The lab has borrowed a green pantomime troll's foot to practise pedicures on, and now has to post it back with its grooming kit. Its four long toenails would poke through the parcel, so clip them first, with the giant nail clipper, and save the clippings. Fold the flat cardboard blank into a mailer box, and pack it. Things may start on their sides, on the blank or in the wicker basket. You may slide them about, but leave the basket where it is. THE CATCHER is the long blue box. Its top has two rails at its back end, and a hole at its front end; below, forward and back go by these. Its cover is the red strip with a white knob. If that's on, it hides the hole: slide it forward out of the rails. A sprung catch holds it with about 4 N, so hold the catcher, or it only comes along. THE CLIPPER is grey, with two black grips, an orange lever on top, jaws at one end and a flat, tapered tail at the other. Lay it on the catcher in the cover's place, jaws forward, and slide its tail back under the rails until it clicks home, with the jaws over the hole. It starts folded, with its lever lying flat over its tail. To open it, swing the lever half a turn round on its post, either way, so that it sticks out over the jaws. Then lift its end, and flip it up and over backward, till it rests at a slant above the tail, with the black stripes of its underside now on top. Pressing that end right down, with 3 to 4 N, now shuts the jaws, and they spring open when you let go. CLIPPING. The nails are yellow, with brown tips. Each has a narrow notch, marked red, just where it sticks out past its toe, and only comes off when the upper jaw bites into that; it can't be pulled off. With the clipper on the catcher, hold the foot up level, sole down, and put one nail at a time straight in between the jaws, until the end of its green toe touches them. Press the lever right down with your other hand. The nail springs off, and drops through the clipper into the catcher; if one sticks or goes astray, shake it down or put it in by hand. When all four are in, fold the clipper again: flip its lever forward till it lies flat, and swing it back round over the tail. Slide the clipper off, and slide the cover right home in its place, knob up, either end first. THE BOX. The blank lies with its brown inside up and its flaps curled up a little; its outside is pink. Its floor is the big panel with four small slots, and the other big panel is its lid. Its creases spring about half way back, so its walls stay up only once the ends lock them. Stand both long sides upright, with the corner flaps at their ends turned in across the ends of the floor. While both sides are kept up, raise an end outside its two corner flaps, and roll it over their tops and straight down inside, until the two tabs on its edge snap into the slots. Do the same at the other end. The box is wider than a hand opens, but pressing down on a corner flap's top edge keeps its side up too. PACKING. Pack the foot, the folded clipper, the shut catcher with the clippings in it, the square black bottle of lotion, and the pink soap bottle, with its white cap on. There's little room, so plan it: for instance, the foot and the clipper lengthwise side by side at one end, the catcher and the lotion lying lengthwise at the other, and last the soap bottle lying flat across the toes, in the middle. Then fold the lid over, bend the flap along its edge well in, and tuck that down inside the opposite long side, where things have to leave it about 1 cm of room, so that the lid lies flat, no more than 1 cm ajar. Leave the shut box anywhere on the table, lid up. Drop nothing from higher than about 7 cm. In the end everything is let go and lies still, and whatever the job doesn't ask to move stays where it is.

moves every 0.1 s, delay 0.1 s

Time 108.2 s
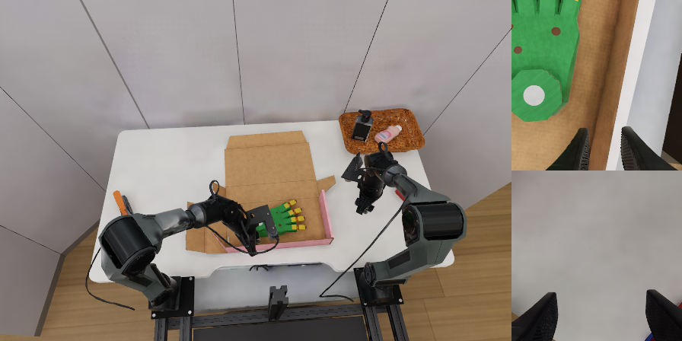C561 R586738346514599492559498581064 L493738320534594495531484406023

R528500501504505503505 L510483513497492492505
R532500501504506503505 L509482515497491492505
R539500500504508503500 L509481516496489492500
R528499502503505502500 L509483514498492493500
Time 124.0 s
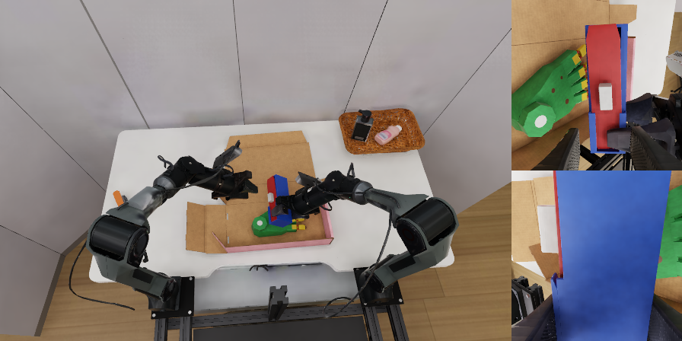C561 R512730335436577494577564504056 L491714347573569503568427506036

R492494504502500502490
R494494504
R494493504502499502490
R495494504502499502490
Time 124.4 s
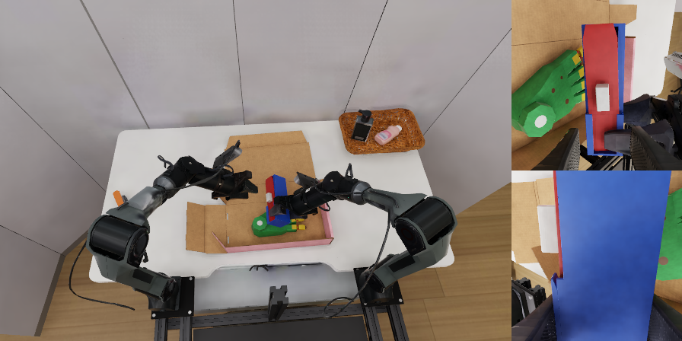C561 R511730335436576494576564503056 L491714347573569503568427506036

R495494504503499501490
R495494504503499501490
R495494504503499501490
R495494504503499501490
R495494504502499502490
R495494503
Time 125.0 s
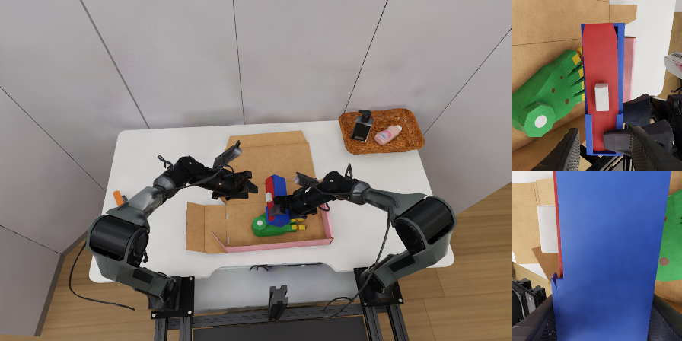C561 R510730335436576494576564503056 L491714347573569503568427506036

R496493504502499501490
R496494504503499501490
R496494504503499501490
R496494504503499501490
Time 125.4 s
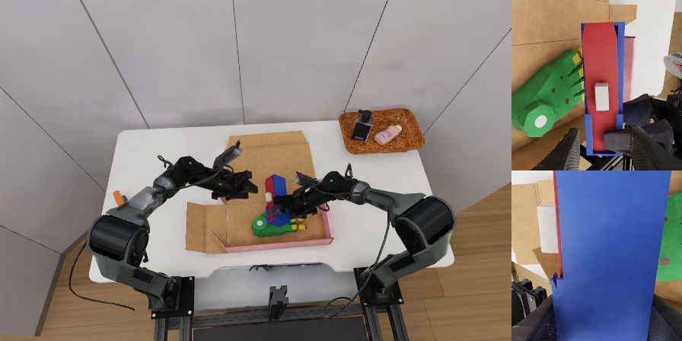C561 R510730336436576494576565502056 L491714347573569503568427506036

R496494503503498501490
R496494503503498501490
R496494503503498501490
R496494503503498501490
R496494503503498501490
R497495502
R498496502
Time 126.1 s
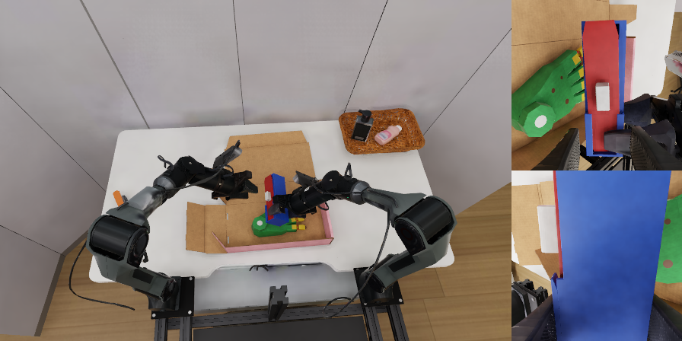C561 R510729336435576495576565503056 L491714347573569503568427506036

R499498501
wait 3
L506504502
L511509503
L518515504
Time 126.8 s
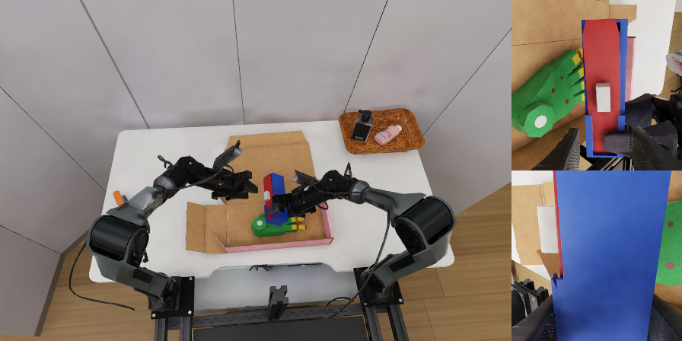C561 R509729336435576495576565504056 L492715347573569503569427506036

L521518505
L520516505
L517513504
L515509503
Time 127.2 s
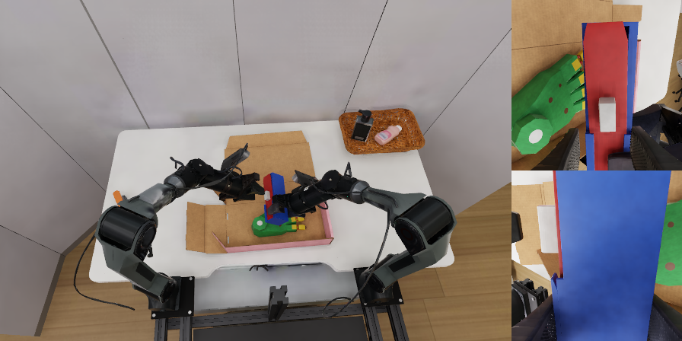C561 R509729336435576495576565505056 L497720348572569503569428506036

L513508503
L512506503
L511506503
L511505503
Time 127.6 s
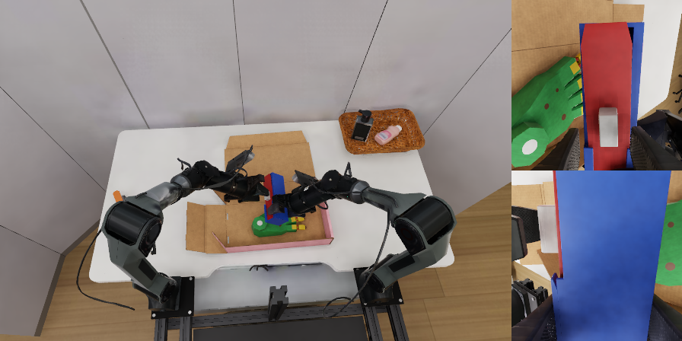C561 R509729336435576495576565505056 L500723349572569503569428506036

L510506502
L510505502
L508503502
L506501502
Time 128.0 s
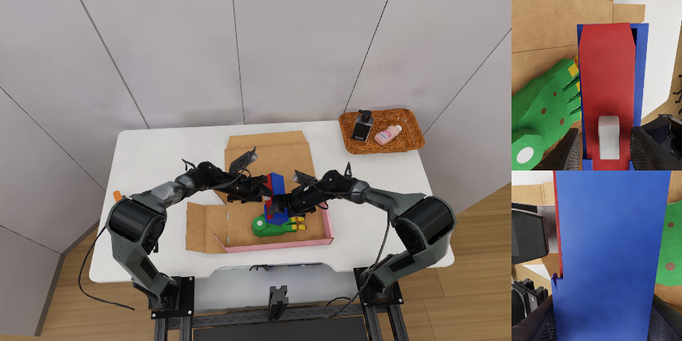C561 R509729336435576495576565505056 L502725349572569503569428506036

L504500502500501499463
L504500501500501499463
L503500500500501500479
L501502500500500500487
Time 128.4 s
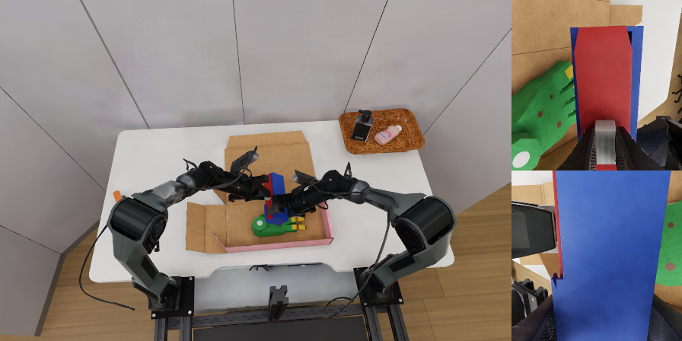C561 R509729336435576495576565505056 L503725350573569504568427506014

L501502500500500500487
L501502500500500500487
L501502500
L501502499
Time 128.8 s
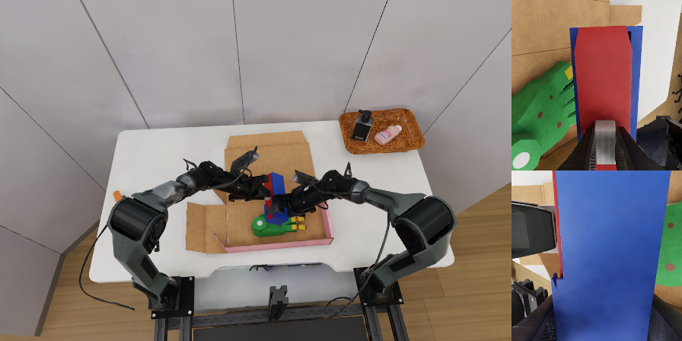C561 R509729337435576496576565505056 L503725350573569504568427505013

L501502499
L501502499
L501502499
L501502499
L501502499
L501502499
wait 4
R500499497 L500501502
R500499494 L500501504
R500499492 L500501507
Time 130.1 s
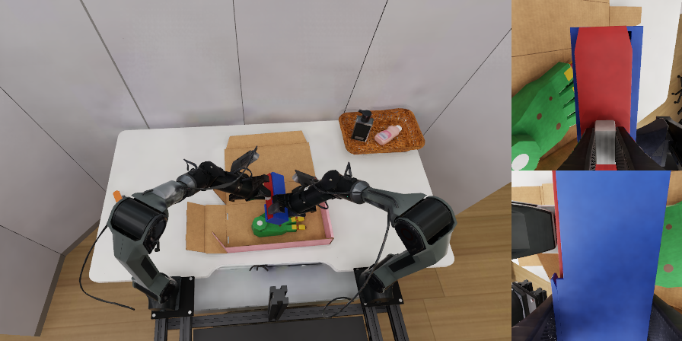C561 R510729337435576496576565505056 L503725350573568504568427505013

R499499490 L500500509
R498499487 L498500512
R498499484 L497499515
R497498480499497501490 L497499518
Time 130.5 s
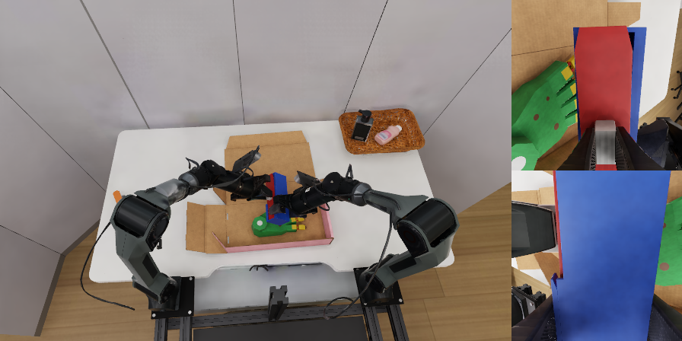C561 R510729336436577499577564502056 L505725350573568501568427504013

R496498478499496501490 L495499523
R496498478499494501490 L494499523501496501490
R496499475499492501490 L492500526501495501490
R495499473500490501490 L491500530501493501490
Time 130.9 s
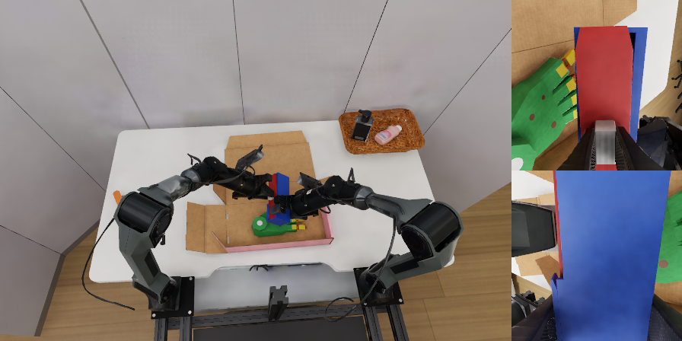C561 R511729336436577502577564498056 L506725350574567496567426501013

R495499471500490501490 L490500532501492502490
R495499471500488501490 L489500532502491502490
R495500469500487501490 L489500534502489502490
R495500467499486501490 L488501537502488502490
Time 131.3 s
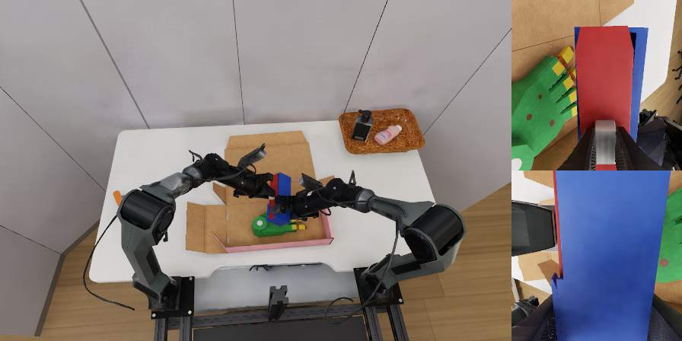C561 R511729336435576505576565495056 L507725350574567492567426499013

R495500465499485500490 L487502540502487502490
R495500464499484500490 L487502541502487502490
R494501465499484500490 L486502541503486502490
R494501465499483500490 L486502541503485502490
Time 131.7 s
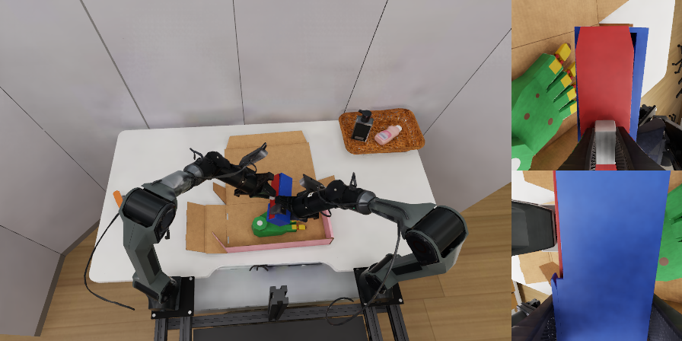C561 R511728336435576507576565493056 L507725350574566489567425497013

R494501465500482500490 L485502541503484503490
R494501465499482501490 L485502541503484503490
R494501465499482500490 L485502541503484503490
R495501465500482500490 L485502541503484502490
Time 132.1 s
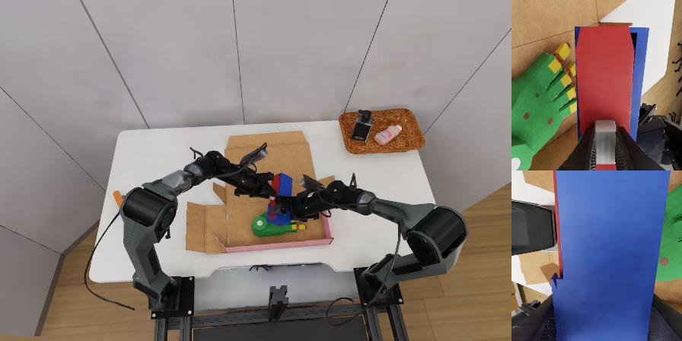C561 R511728336435576508576565492056 L507724350574566489567426497013

R495501465499482500490 L485502541504484502490
R495501466499482500490 L485503541504484503490
R494502469499480500490 L484502537505482503490
R493503472498479500490 L484500533506481502490
R492503475497478500490 L483500530506480503490
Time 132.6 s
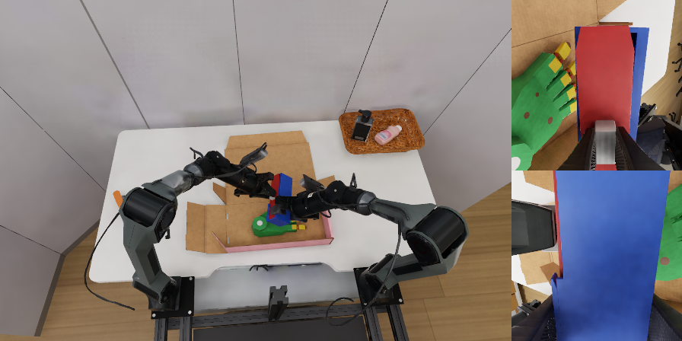C561 R511728335435576507576565493056 L507724349574567489567426498013

R492503478497478500490 L484498528507480503490
R493503480496480500490 L485497524508481502490
R494503481495482500490 L488496521508484502490
R494503480494485500490 L490496521508487502490
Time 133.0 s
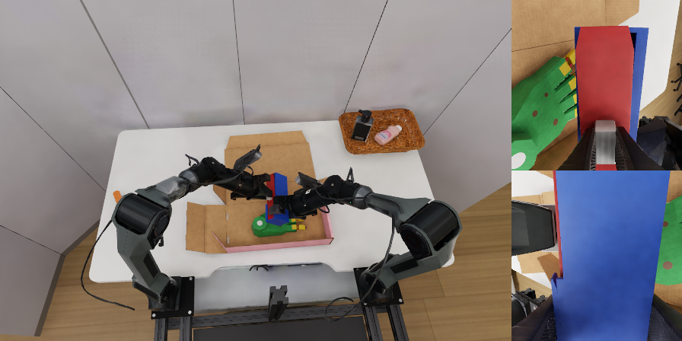C561 R510729336435576500576565502056 L504725350573568499568427504013

R495503477494487500490 L492494524508489501490
R496504473493489500490 L492494527508490501490
R496504470493489500490 L492494530508490501490
R496504468492489500490 L492493532508490502490
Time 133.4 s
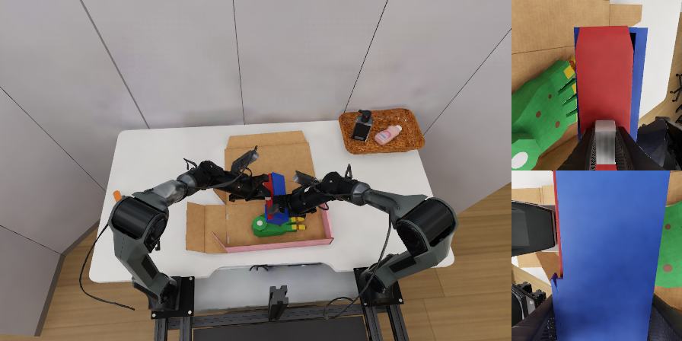C561 R510729336436576498576564505056 L503725350573568503568427507013

R496504467492489500490 L492493532508490502490
R496504467492489500490 L492493532508490501490
R496504467492489500490 L492493532508491501490
R496504467492489500490 L492493531508491501490
R496504467492489500490 L492493531508490501490
R496504467492489500490 L492493531508490501490
R496504467492489500490 L492493531508490501490
R496504467492488500490 L492493531508490502490
R496504467492488500490 L492493531508490502490
R497505466492489499490 L491492533509490501490
R498507466491489499490 L490492535510490502490
R499508465490490499490 L489491537511491502490
R500509464490490498490 L488490539511490502490
R502511463489490498490 L488490540512490502490
R502512463489491497490 L487489542513490502490
R502512463489491498490 L487489542513490502490
R502512463489491498490 L487489541512490502490
R502511463489491498490 L487489541512490502490
R502512463489491497490 L487490541512490502490
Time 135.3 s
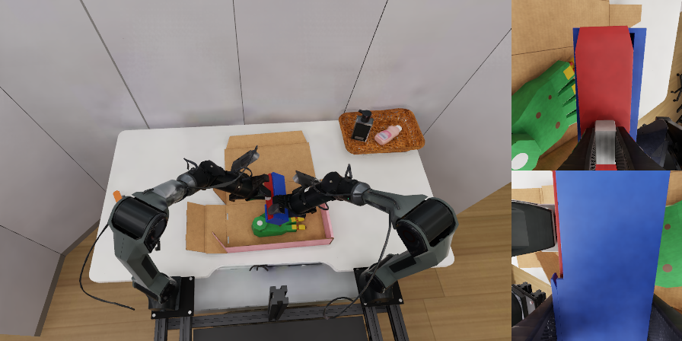C561 R510729337436576498576564505056 L503725350573568503568427506013

R502512463489490497490 L487490541512489502490
R502512463489491498490 L487489541512489502490
R502511463489491498490 L487490541512489502490
R502511463489491498490 L487490541512489502490
R502511462489490498490 L487489542512489502490
R502511461489489498490 L487489542512489501490
R502511460489489498490 L486488543512489501490
R502510459489488498490 L486488543512489501490
R501510458489488498490 L486487544512488501490
R501510457489488498490 L486487544511488501490
R501510458489488498490 L487487543511488501490
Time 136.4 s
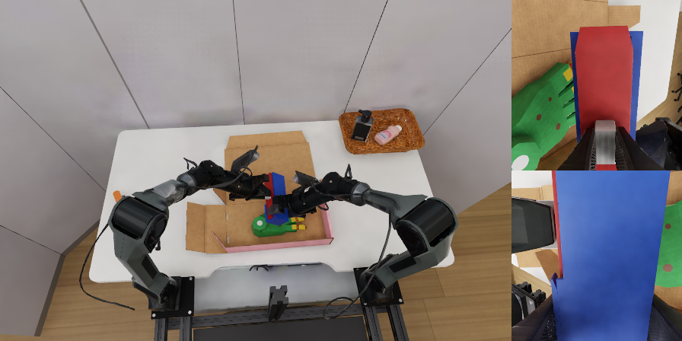C561 R509729336436576498576564505056 L503725350573568503568427504013

R502510459489488498490 L487488542511488501490
R502510460489489498490 L487488541510488501490
R502510460489489498490 L487488541510488501490
R502510460489489498490 L488488541510488501490
R502510460489489498490 L488488541510488501490
R502510460489489498490 L488488541510488501490
R502510460489489498490 L488488540510488501490
R502510459489490498490 L488488542510489501490
R503509457490490498490 L488489543510490501490
R503509456490491498490 L488489544509490501490
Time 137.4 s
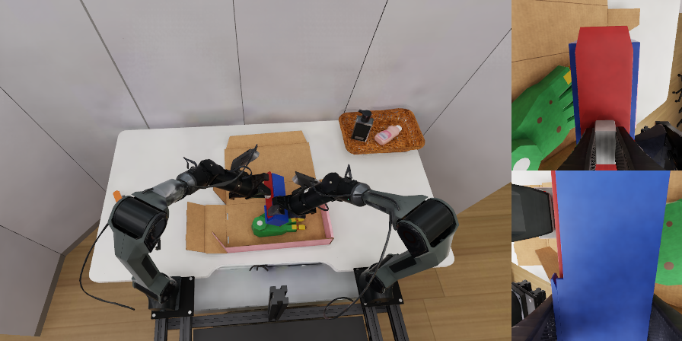C561 R510729336436576497576564506056 L503724351573568504568427504013

R502510456491491498490 L488489545508490501490
R503510460492492498490 L488490541507491500490
R503509466493494498490 L490491534506493500490
R503505480496498499490 L494494519503498500490
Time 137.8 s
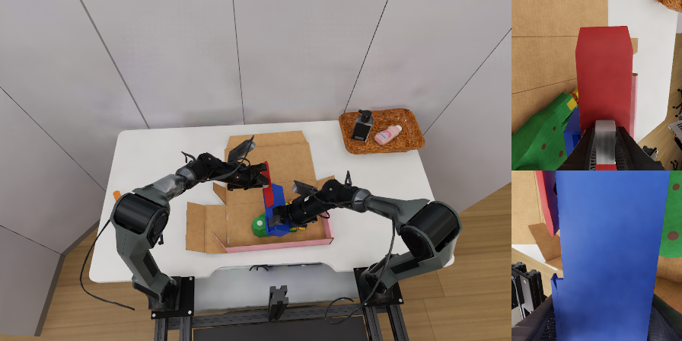C561 R510730326437577490577564508056 L501723361572568513568427506014

R503503489499501499490 L499495509501502500490
R503503492499503499490 L500495507500503500490
R503503494500504499490 L500496505499504499490
R503504496500505499490 L499496503498504499490
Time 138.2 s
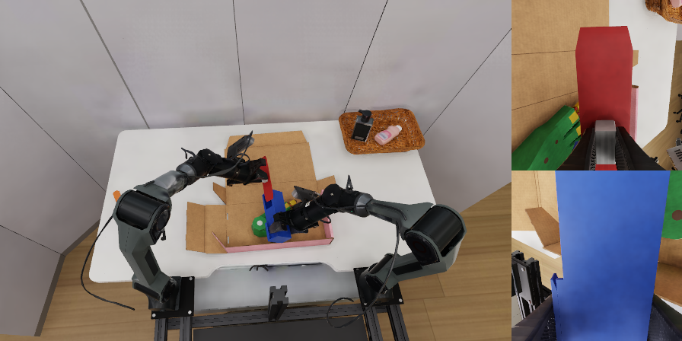C561 R510730322437577488576564509056 L501724365572568514568427505013

R504504497501505500490 L499497502498504500490
R505504499501504500490 L500497500499504500490
R506505500501504500490 L501498498499504500490
R506505501502503500490 L501498497498505500490
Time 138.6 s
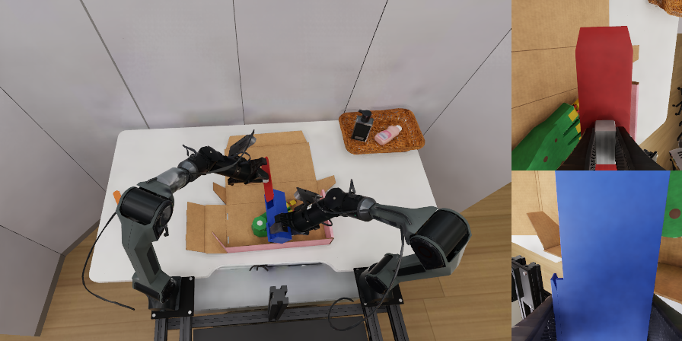C561 R511730322436576492576564507056 L502725365572569510568427505013

R507506502502503500490 L502498496498505500490
R506506502501503500490 L501498496499504500490
R505506501 L500496498500503500490
R505505501 L499495499
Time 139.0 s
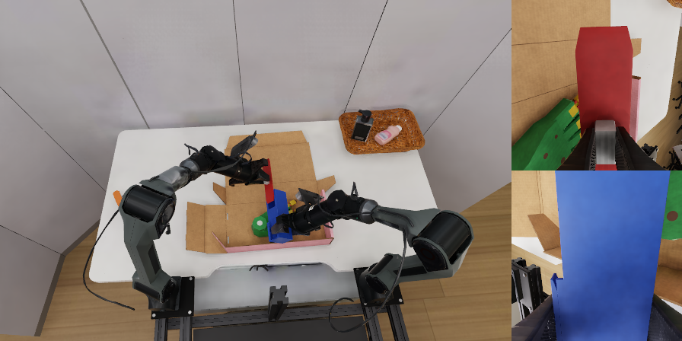C561 R511730322435576495575565508056 L503726364572569506569427505013

R504504501 L499495499
R504505500 L499495500
R504505500 L499495500
R504505500 L499495500
R504505500 L499494500
R504504500 L499494500
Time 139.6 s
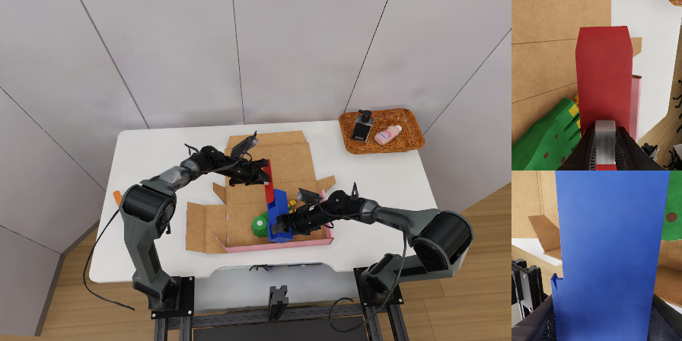C561 R512730322435576495575565508056 L503726364572569505569427505013

R504504500 L499495500
R504505500 L499496500
R504505500 L499495500
R504505500 L498496500
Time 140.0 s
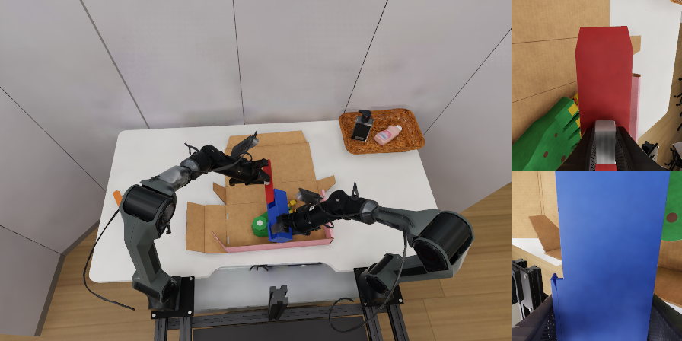C561 R512730322435575495575566508056 L503726364572569505569427504013

R504505500 L498496501
R504505500 L499496501
R504505500 L498496501
R504505500 L498496501
R504504500 L499496501
R502503500 L499496501
R501502500 L499496501
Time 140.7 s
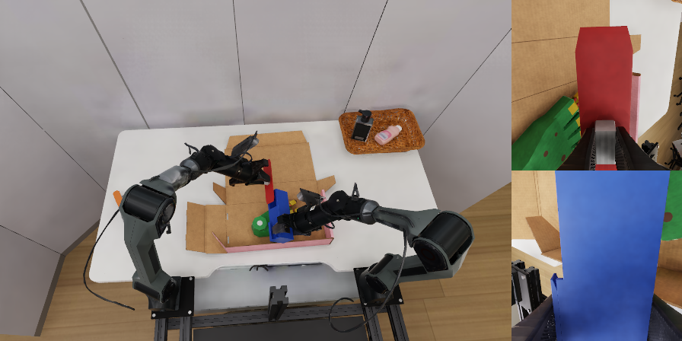C561 R512731322435576495576565507056 L503726363572569504569428504013

L498496501
L498496501
L499497501
L499497501
L499497501
L499497501
R509500500 L498497501
R517499500 L499497501
R529498503501501500490 L499497501
R537496502501500501490 L499497501
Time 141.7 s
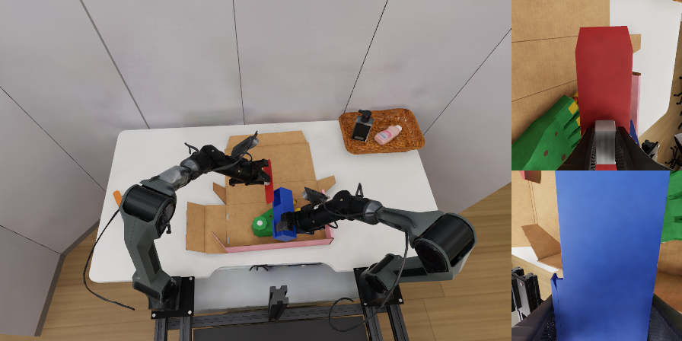C561 R516731325435576499576565503056 L503726363572569504569428504013

R532497499 L499497501
R531498503500502501490 L499497501
R533498508500506502490 L499497501
R537498512501508502490 L499498501
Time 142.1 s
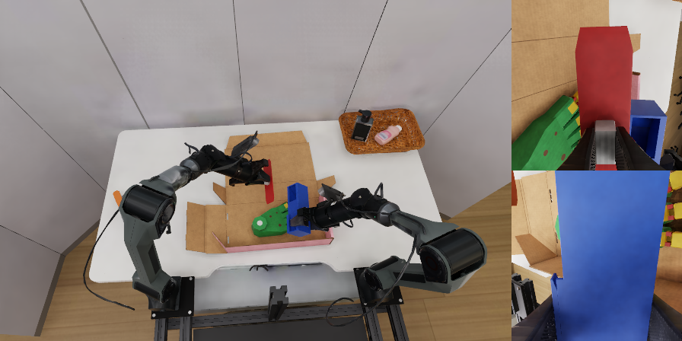C561 R528731328434575503575566499056 L503725363572569504569427503013

R537498512501509502490
R537498512501508502490
R536499512501508503490
R536499512501508503490
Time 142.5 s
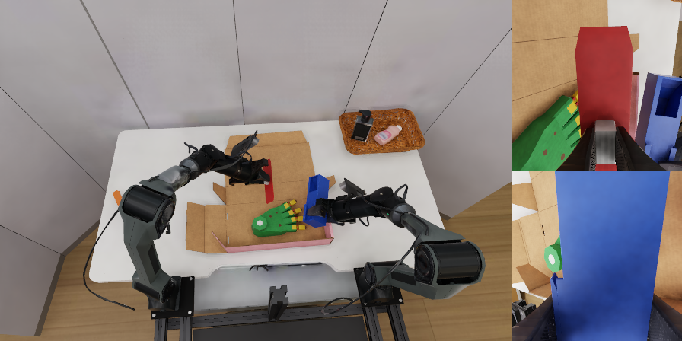C561 R541730336434574515573567488056 L503725363572569504569427503013

R535499512500509503490
R535499512500509504490
R535498514500509504490
R535497516501508504490
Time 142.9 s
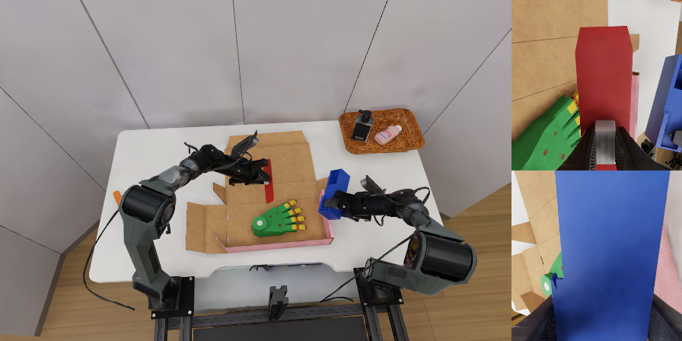C561 R554731342436572526569569477056 L503725363572569504569427503013

R535497517501508503490
R535497517501509503490
R535497517501509504490
R534497517501509504490
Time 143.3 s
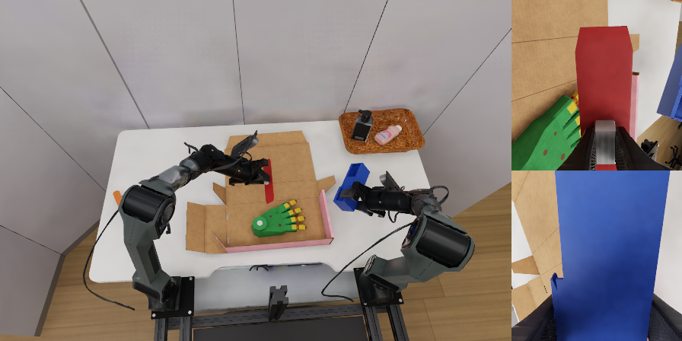C561 R568731349439571536563570468056 L503725363572569504569427503013

R534497518502510505490
R535496519502510505490
R535495520502510505490
R534498520502511505490
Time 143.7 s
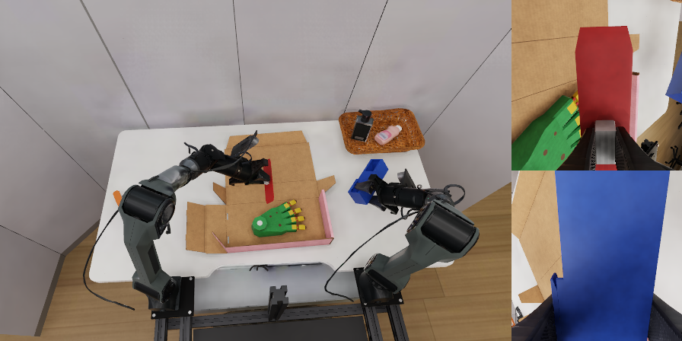C561 R581731355444569545557572460056 L503725363572569504569427503013

R534501520502511505490
R532503520502511505490
R530512519502509504490
R528521517502508503490
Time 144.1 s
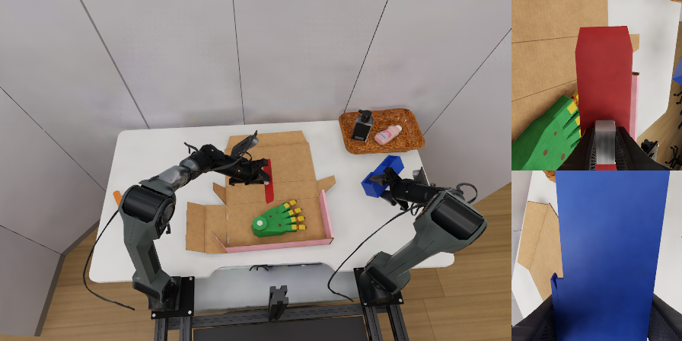C561 R592733361447567553547574453056 L503725363572569504569427503013

R522520513502506501490
R517523510502505500490
R512524509503503500490
R510524508503502500490
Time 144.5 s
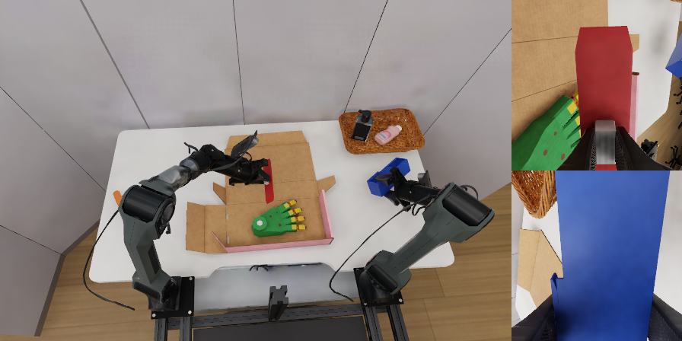C561 R599741365451566557542575449056 L503725363572569504569427503013

R507519507
R504515505
R502512504
R501510503
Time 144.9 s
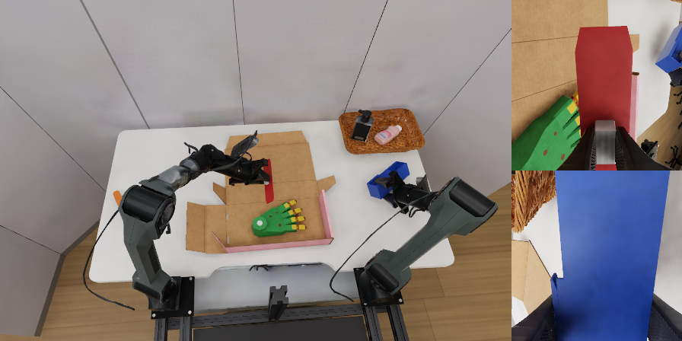C561 R601749366452566558541575448056 L503725363572569504569427503013

R501508503502499501490
R500507503
R500506503
R500506503
